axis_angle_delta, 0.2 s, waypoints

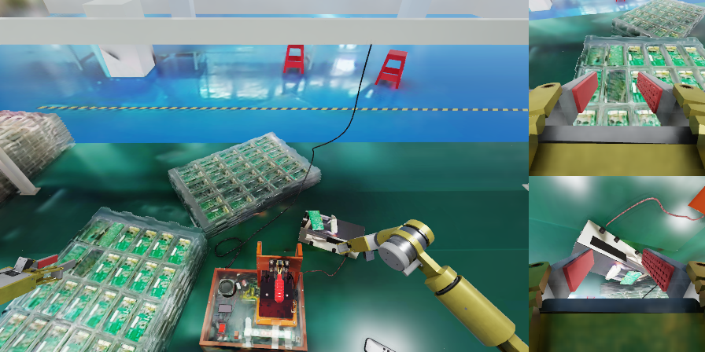R 545 -300 162, 46 13 -88, -27 96 0, 67. L 437 606 236, 76 -18 -63, -23 -97 0, 55. Base. Camera 59 -1 941, 74 0 -68, 1 -100 0

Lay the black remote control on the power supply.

right position: -5.0 -1.7 -0.5; rotation: -0.08 0.05 1.00 9.9; gripper: 6.8
left position: 0.0 0.0 0.0; gripper: 5.7
base: 0.0 0.0 0.0
